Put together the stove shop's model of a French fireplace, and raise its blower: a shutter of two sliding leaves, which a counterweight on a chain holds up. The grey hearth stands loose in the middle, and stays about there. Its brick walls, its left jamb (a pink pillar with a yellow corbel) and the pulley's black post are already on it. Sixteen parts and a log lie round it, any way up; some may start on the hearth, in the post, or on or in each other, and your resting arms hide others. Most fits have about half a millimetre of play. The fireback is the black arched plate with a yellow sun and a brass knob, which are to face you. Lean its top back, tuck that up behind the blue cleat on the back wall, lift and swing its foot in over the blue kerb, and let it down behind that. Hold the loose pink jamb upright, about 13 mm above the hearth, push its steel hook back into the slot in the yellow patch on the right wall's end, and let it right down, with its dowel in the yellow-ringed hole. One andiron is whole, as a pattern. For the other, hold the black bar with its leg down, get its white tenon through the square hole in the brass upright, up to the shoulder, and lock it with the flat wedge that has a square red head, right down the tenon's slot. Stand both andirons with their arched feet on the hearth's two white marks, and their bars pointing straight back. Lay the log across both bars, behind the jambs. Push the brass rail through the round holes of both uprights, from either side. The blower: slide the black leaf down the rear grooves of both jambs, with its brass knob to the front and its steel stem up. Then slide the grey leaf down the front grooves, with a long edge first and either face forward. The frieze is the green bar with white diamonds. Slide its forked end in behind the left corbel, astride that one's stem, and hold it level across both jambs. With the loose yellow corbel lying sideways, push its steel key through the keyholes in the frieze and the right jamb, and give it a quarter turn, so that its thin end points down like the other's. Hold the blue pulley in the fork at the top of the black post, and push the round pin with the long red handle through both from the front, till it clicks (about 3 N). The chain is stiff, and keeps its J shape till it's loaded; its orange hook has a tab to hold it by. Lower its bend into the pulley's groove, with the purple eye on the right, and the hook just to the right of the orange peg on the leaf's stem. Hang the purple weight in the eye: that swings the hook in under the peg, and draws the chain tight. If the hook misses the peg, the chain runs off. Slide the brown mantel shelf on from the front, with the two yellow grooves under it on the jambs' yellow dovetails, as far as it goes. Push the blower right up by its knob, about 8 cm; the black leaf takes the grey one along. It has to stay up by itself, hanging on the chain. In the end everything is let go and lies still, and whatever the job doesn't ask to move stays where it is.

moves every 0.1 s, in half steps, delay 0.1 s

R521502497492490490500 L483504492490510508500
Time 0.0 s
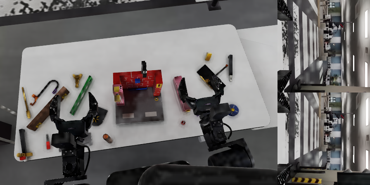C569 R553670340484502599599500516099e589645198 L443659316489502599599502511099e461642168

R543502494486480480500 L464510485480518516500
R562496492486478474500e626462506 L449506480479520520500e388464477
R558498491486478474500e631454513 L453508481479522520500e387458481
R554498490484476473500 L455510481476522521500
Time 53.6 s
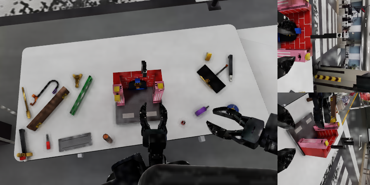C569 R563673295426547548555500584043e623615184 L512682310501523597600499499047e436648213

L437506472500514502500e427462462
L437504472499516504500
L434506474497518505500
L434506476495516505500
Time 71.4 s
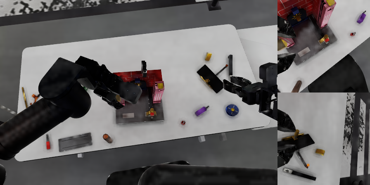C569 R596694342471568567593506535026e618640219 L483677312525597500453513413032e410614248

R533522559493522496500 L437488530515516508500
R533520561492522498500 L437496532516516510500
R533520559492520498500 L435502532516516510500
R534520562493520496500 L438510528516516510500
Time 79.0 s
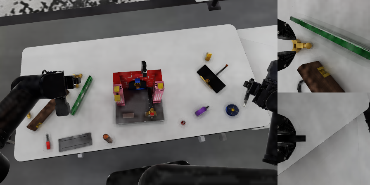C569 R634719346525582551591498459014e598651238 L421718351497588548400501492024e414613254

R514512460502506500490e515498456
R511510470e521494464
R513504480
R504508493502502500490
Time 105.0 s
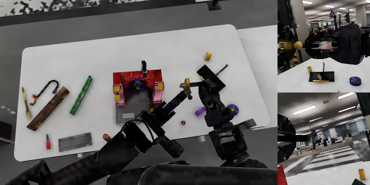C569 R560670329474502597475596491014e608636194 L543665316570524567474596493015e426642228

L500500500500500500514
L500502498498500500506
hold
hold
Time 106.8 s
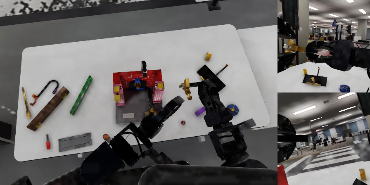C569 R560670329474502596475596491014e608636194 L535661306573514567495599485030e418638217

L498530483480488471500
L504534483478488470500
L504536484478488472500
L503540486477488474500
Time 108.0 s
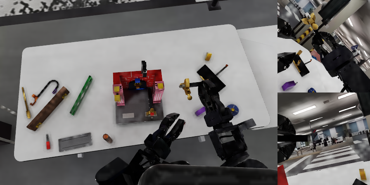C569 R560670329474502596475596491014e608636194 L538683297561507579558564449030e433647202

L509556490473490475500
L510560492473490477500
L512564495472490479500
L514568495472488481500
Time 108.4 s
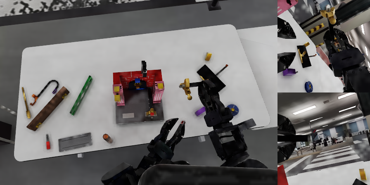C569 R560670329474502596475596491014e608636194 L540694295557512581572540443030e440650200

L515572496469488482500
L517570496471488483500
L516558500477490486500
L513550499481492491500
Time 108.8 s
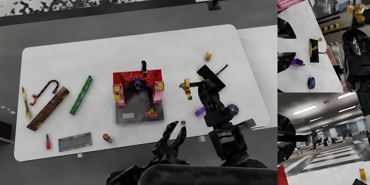C569 R560670329474502596475596491014e608636194 L544707295552521582581518444030e449652200

L506528499491496496500
L504524499493498496500
L506526499491496496500
L506524499491496496500
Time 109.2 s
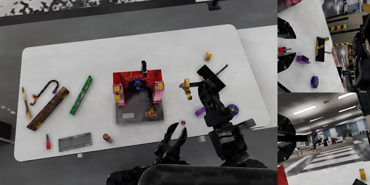C569 R560670329474502596475596491014e608636194 L546713295551526582583509446030e454653200

L506520499491496496500
L502520500493496496500
L504516499495498497500e503502515
L504518499494498499500e500502516
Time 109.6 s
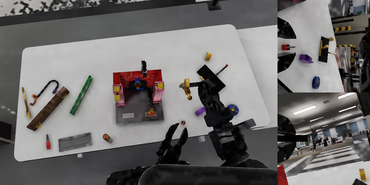C569 R560670329474502596475596491014e608636194 L547717295549529582585503448030e457654201

L506514501494500499500
L504510501
L501504502
hold
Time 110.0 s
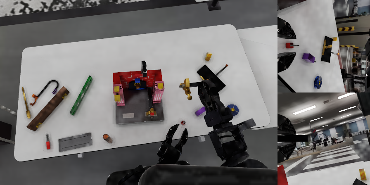C569 R560670329474502596475596491014e608636194 L548719294549531581586500448030e458654202

hold
hold
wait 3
L503506503
L505510505500498500500
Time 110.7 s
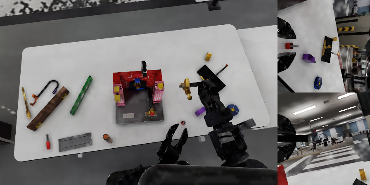C569 R560670329474502596475596491014e608636194 L548720295549531581585500448030e458654203

L504510507
L504510509
L503510511500498500500
L503510511
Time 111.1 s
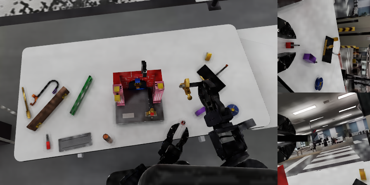C569 R560670329474502596475596491014e608636194 L549722296549531582586500449030e461654205

L504512509500496500500e510502527
L503512511e509502529
L510508509
L505508505
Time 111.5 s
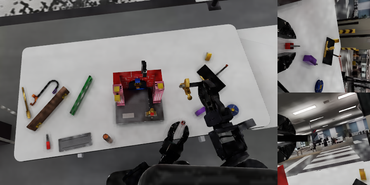C569 R560670329474502596475596491014e608636194 L550724299547531583587500451030e464654209

L505510505
L504510507
L504510509
L500508508
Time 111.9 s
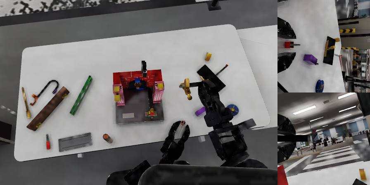C569 R560670329474502596475596491014e608636194 L551725300547531583587500450030e466654211

L501508506e507498522
L502508507e508498525
L505506503
L502506500
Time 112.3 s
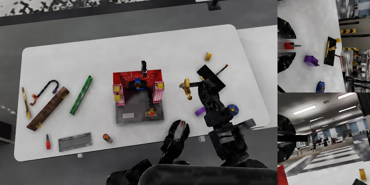C569 R560670329474502596475596491014e608636194 L552727301547531583587500451030e468654214

L498508500
L500508500
L498508500
L497508497
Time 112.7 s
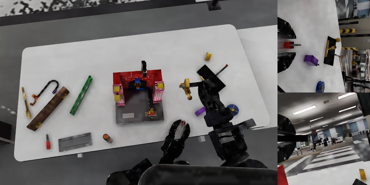C569 R560670329474502596475596491014e608636194 L552727302547530583587500451030e470654215

L500500500
L500500500500500500500
hold
hold
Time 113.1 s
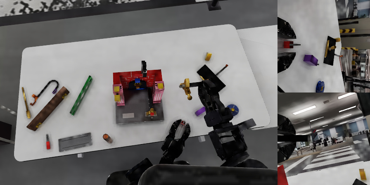C569 R560670329474502596475596491014e608636194 L552727302547530583587500450030e470654215

hold
hold
L498500500500500502470
L496500499500500502470
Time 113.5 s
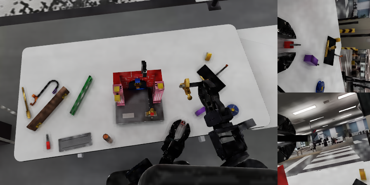C569 R560670329474502596475596491014e608636194 L552727302547530583587500450025e470654215

L494500499500500502480
L498500500500500500485
L500500500500500500485
L500500498500500500485
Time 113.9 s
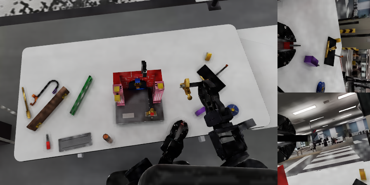C569 R560670329474502596475596491014e608636194 L551727302547531583587500451015e469654215

hold
hold
hold
R479486495497488495490 L500482498
R457472490494474490490 L500466498
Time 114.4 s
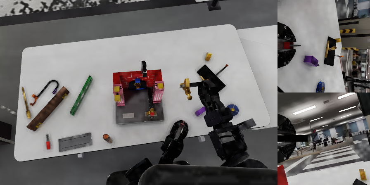C569 R559670329472503596476597490014e609636194 L551727302547531583587500451015e467654214

R446468485497468489490 L497444487496500493490
R446474483497470489490 L493432476491500486490
R466486488496482493490 L494450480495500488490
R462492487496480493490 L491464471492500482490
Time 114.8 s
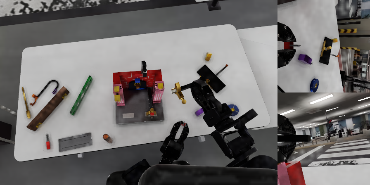C569 R550665326455509589486598483014e617632198 L550718299548532581587494451015e457654209

R445500481494472490490 L476470453484500472490
R434500476495468488490 L470472445481500469490
R430502475495468488490 L472468454481498469490
R430508473494466490490 L474466463483498469490
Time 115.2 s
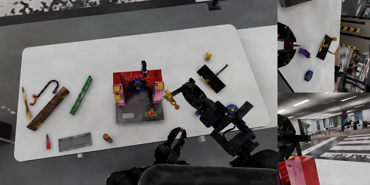C569 R539665322440517578498597477014e623631203 L546712289554532578584472453015e448652202

R430510475494466490490 L473466467483498469490
R434520476495468488490 L474466473483498469490
R432522475495468488490 L473466475483498469490
R436532476495470488490 L472468481483498469490
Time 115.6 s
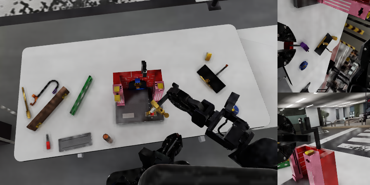C569 R525668317425526561512596474014e626632214 L540706283561529574575448459015e439649195

R438534477496472491490 L473472485484500472490
R457526483495480495490 L481480493490500481490
R457528483495480495490 L483480494492498484490
R449538480496476491490 L480474491487498478490
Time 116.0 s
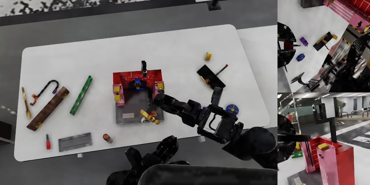C569 R514674312417532546523594474014e625636224 L536701280565525571564431466015e433645192

R453534482496480493490 L479480493488500481490
R475514494499490498490 L479476495489500477490
R492504498 L473472491484498472490
L467472490482498471490
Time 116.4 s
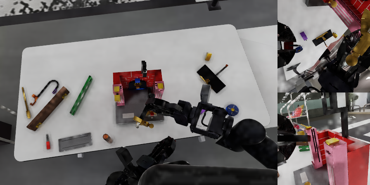C569 R508679310414536536529593476014e623638230 L532696278569521569551418474015e427642191

R499502496 L467468490483500469490
R499502496 L467468492483500469490
L466470496484500472490
L466470498482500471490
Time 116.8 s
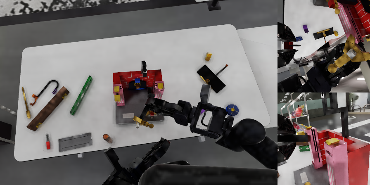C569 R507679310414536536529593476014e623638230 L525691275573514567531406487015e420637190

L465470500482498471490
L465468502482498471490
L467468502483500469490
L465468510483500469490
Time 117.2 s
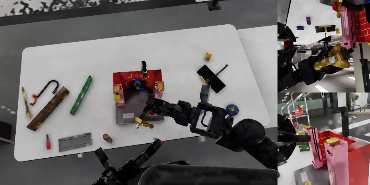C569 R507679310414536536529593476014e623638230 L518685275575507566508400501015e414632190

L465468518482500471490
L465466525486498474490
L471470526487498478490
L476476521490500483490
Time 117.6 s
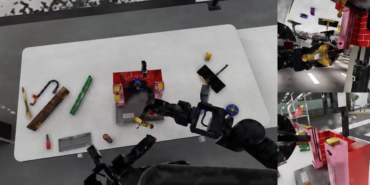C569 R507679310414536536529593476014e623638230 L511679278575500566487402515015e409628192

L481480520493500486490
L486486517494500490490
L486490515496500493490
L487490513498500493490
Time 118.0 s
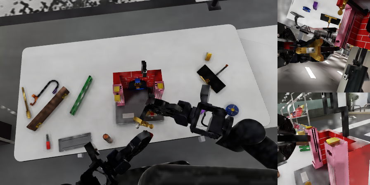C569 R507679310414536536529593476014e623638230 L509675280575497566478405522015e407626194

L488490514498498493490
L488490514496498493490e500500498
L489490512496500493490
L492496508
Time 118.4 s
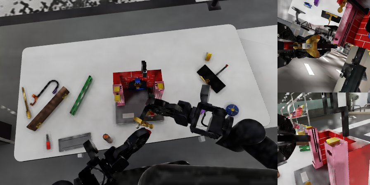C569 R507679310414536536529593476014e623638230 L507673283575495566472407524015e407625195

L497500505
L497500505
L497500505
L497500503
L497500503
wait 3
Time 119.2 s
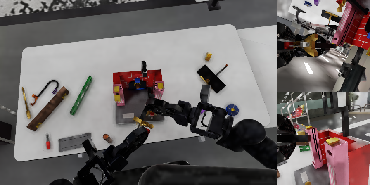C569 R507679310414536536529593476014e623638230 L506673283575495566471407525015e407625195

hold
L501502504500498502490
L502506509501498504490
L503504505
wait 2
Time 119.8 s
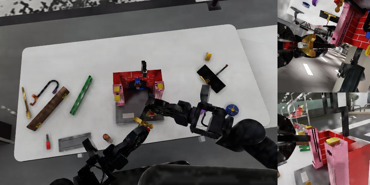C569 R507679310414536536529593476014e623638230 L506674284574496567473407524015e407626195

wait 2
L500500502
L497502505
L497502503
hold
L498500501500498498490
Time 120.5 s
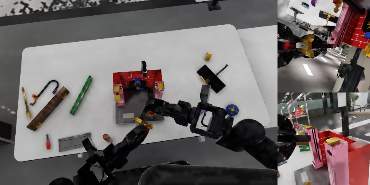C569 R507679310414536536529593476014e623638230 L505674285574496567473407524015e407626195

L495500503500496500490
L495502505498496501490
L495502503498496501490
L493502502500494500490
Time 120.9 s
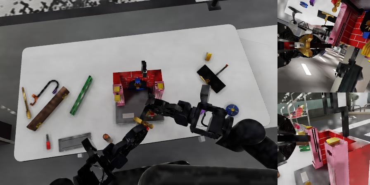C569 R507679310414536536529593476014e623638230 L505674286573497569473407524015e407626195

L493504502500494500490
hold
hold
hold
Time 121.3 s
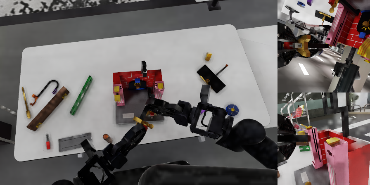C569 R507679310414536536529593476014e623638230 L504675286571497571473407524016e407626194

hold
L496500501498496501490
L491502504497492503490
L488504505498494501490
L486504507
L484506508500496502490
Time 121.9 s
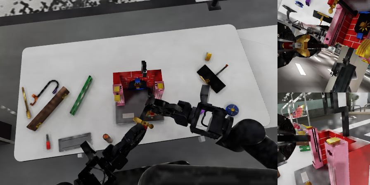C569 R507679310414536536529593476014e623638230 L503675286569499573472407524015e407626193

L479508511
L481508510
L500500500500500500490
L500500500
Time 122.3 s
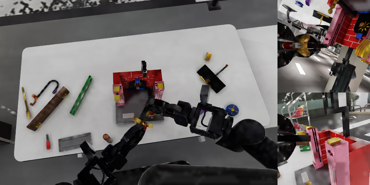C569 R507679310414536536529593476014e623638230 L503675286568498573472407524015e407626193

hold
hold
L498502501500500500514
L498500501500500500506
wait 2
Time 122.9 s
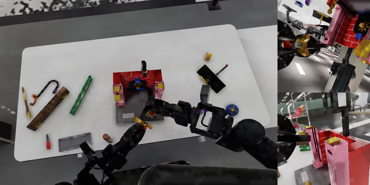C569 R507679310414536536529593475014e623638230 L502675287568499573472407525022e407626193

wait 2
L503498497
L503498495
L508498494
L510498492
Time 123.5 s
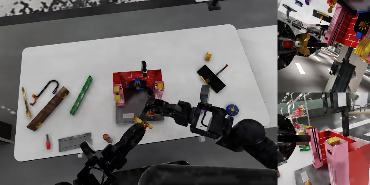C569 R507679310414536536529593475014e623638230 L503674287568498573472407524021e407626193

L508500494500500500478
L505502495500500500478
L503502497498500500483
L502502499498500500484
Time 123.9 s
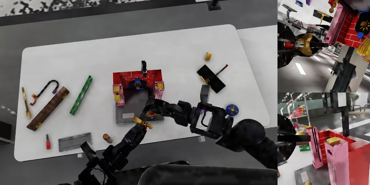C569 R507679310414536536529593475014e623638230 L504674286568498573472407524016e407626192

L502500499500500500484
hold
hold
hold
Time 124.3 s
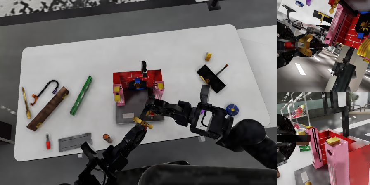C569 R507679310414536536529593476014e623638230 L504674286568498573472407524016e407626192

hold
L498502500
L493502502
L491504504
L491506504
L488506505
L486506507
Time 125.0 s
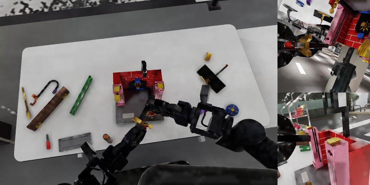C569 R507679310414536536529593476014e623638230 L503675286568498573471407524016e407626192

L486506507
L486506507
L488506505
L490504506
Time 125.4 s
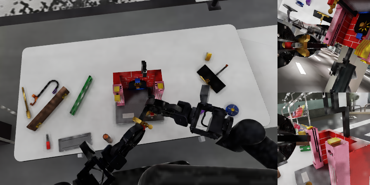C569 R507679309414536536529593476014e623638230 L502675286569498573471407524016e407625193

L491504504
L491504504
L491504504
L493504504
L493504504
L493504504
L493504504
L495502503
L495502503
L495502503
L493504504
L492504506
L490506508
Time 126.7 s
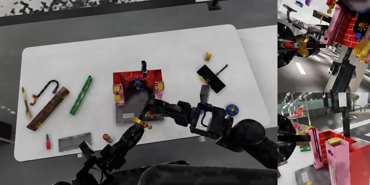C569 R507679309414536535529593476014e623638230 L502675287569498573471407524016e407625193

L489506510
L490506508
L492504506
L492504506
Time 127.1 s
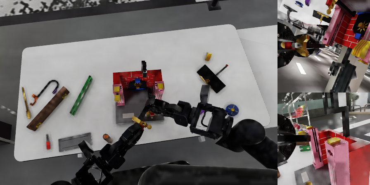C569 R507679310414536536529593475014e623638230 L501676287569498573471407524015e407625193

L492504506
L494504507
L494504507
L494504507
L492504506
L492504506500498502517
L494502507500498502517
L495502505500498502514
L505498497500502498506
L505498497
